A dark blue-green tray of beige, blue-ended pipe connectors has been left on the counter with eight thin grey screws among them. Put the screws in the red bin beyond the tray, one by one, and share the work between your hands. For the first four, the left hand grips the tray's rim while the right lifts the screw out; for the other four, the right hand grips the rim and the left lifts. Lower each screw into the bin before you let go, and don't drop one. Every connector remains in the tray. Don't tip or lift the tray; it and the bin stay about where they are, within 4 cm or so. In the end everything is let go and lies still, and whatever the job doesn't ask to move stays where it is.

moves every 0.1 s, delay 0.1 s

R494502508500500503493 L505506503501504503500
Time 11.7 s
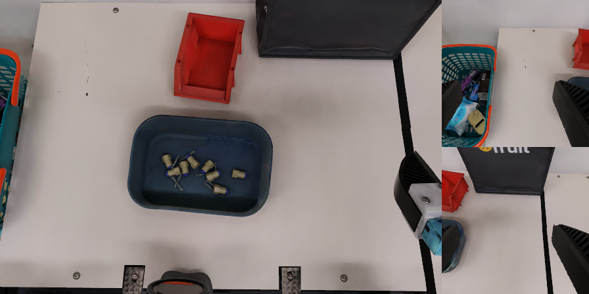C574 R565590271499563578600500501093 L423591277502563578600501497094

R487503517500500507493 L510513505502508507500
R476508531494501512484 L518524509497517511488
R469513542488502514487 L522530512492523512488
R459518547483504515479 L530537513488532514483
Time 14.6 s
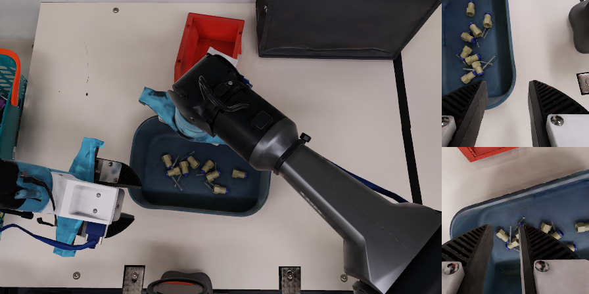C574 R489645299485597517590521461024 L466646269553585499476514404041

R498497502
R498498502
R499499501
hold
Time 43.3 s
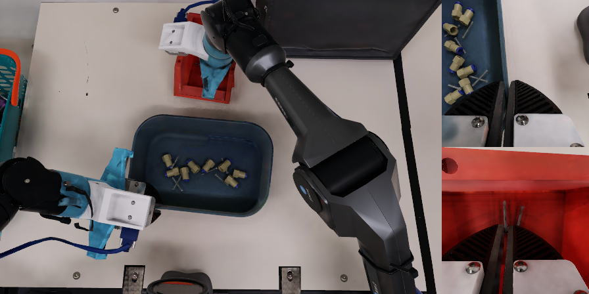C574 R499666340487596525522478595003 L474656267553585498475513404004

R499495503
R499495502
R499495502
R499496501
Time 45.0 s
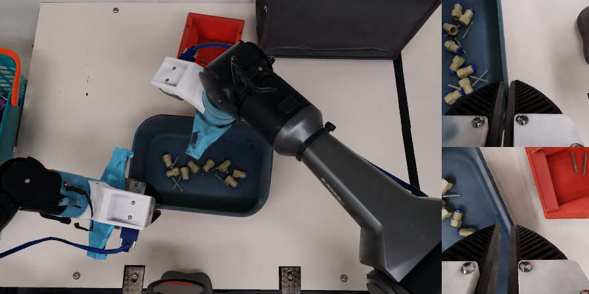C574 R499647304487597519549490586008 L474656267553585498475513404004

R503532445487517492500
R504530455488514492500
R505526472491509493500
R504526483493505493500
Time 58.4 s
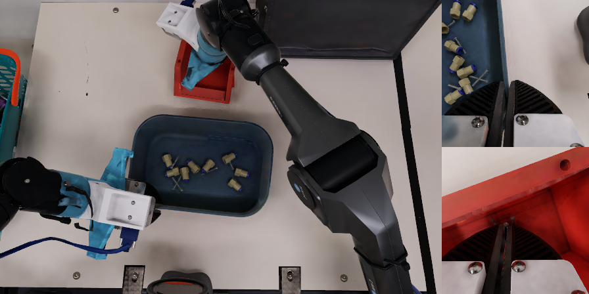C574 R496666342485595528554485583001 L474656267553585498475513404004

R497496504
R497496504
R497496504
R497496504
R497496504
R497496503
R498497503
R498498502
R498498502
R498498501
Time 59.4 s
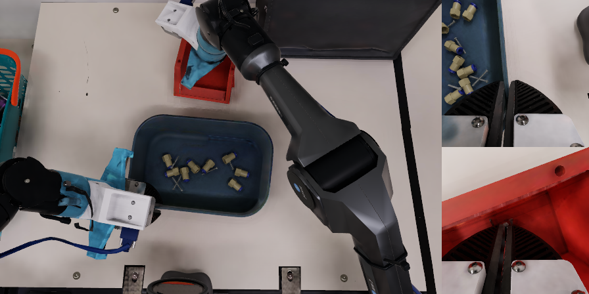C574 R495665343485595529554484582001 L474656267553585498475513404004

R499499501
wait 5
R499499501500500500514
R499499500500500500508
hold
hold
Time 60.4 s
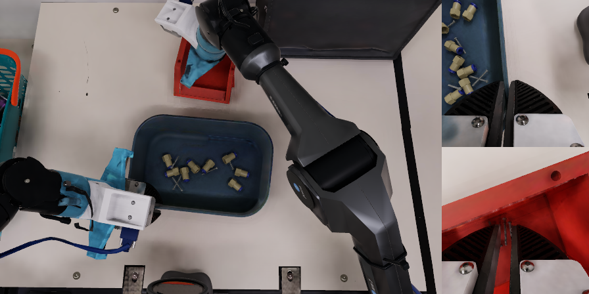C574 R495665343484594529554484582009 L474656267553585498475513404004

hold
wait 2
R502491496
R504482493
R506470479501497499500
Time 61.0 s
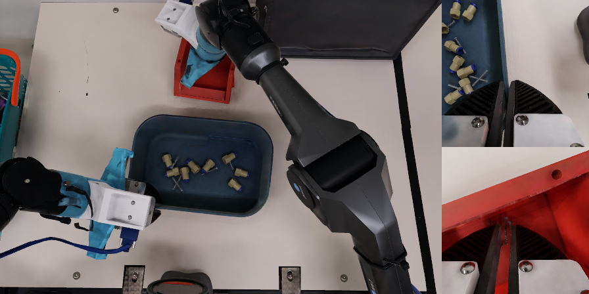C574 R495665343484594529554484582009 L474656267553585498475513404004

R507461467502493499500
R508465450501484496500
R505471439500477494500
R505480431500473492500
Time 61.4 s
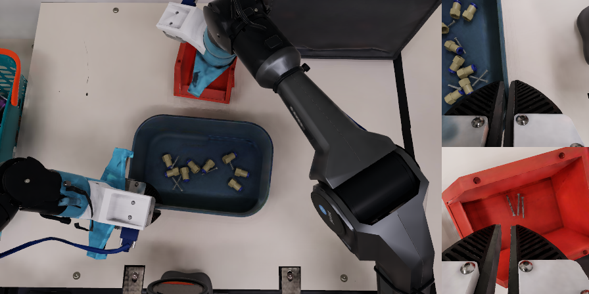C574 R499653332484595528546482587009 L474656267553585498475513404004

R505485427499471491500
R505497427496471490500
R506507427494471489500
R508520431492472488500
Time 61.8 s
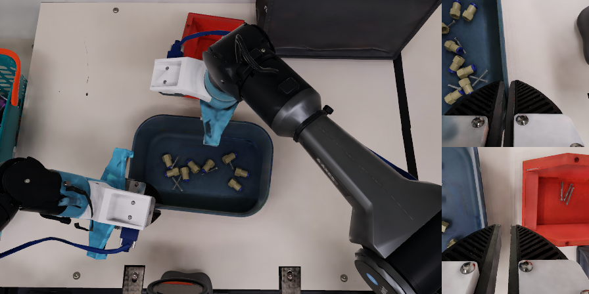C574 R499647311485596522518481597009 L474656267553585498475513404004

R510529435490473487500
R509531448491478488500
R508530457491482489500
R506526474493489492500
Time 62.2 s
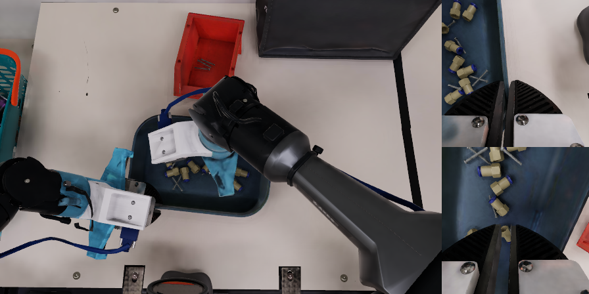C574 R501655289493600507484492598009 L474656267553585498475513404004

R505524485494494493500
R505518492496498495500
R505512494497499496500
R504507495498500498500
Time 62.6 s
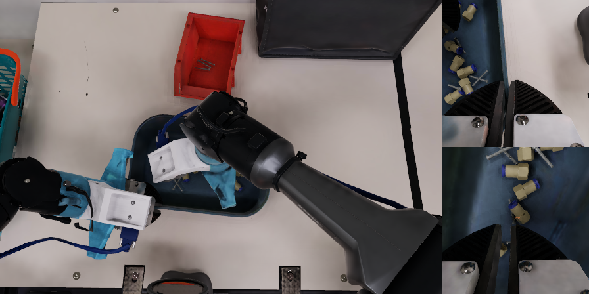C574 R501661285498600502477497597008 L474656267553585498475513404004

R504505496
R504505496
R504505495
R504505495
R504505495
R504505495
R503504497
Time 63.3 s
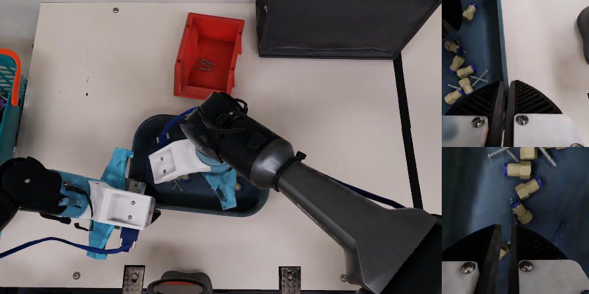C574 R502661284499600501477498597008 L474656267553585498475513404004

R502503498
hold
hold
hold
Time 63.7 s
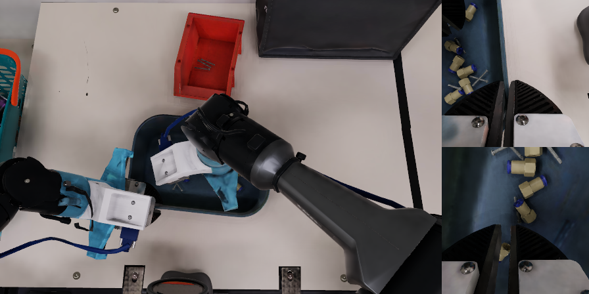C574 R502662284499600501477499597008 L474656267553585498475513404004

hold
R500506500500500499500
R499510500499500498500
R499514500
R499514501
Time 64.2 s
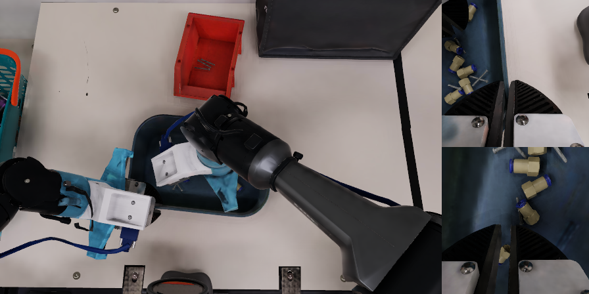C574 R502663283500600500477500597008 L474656267553585498475513404004

R498510502
R499506502
R498502505
R497500509
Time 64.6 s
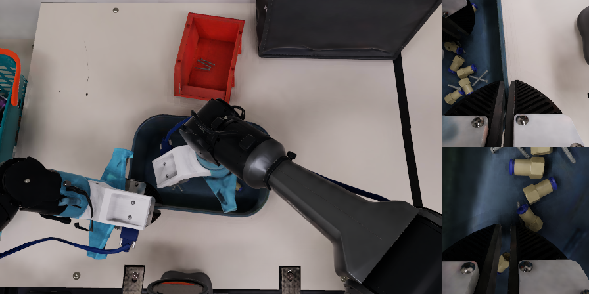C574 R502667283501600499477502597008 L474656267553585498475513404004

R496499512
R494497514
R496496512501500501528
R499496508501500501528
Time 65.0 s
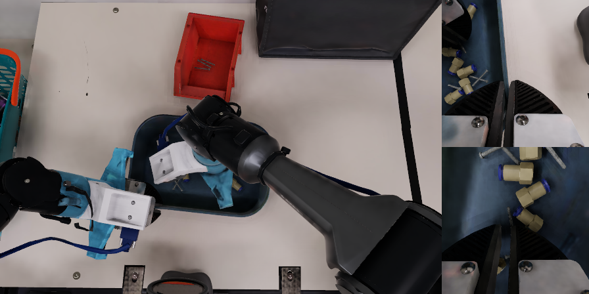C574 R501668285501600499477501597014 L474656267553585498475513404004

R500497506501500500516
R500497505
R500498504501501500488
R500498504500501501488
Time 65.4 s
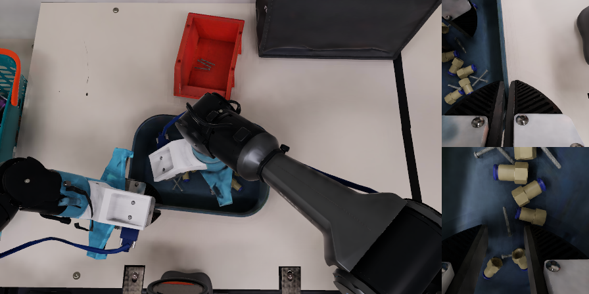C574 R501668286501600499476501597035 L474656267553585498475513404004

R500502504500501501493
R500506504
R500509504
R501510502
